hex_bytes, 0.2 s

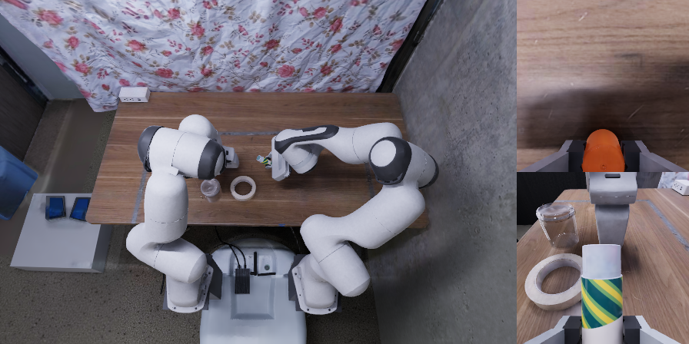R 32 1150 636, -71 70 1, 1 0 100, 26. L -199 1237 652, 0 100 -1, 100 0 -1, 25. Camera 1257, -1 89 46, 100 1 0

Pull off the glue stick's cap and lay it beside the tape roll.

800800800800800800CD680D80680A8008197FF6B5
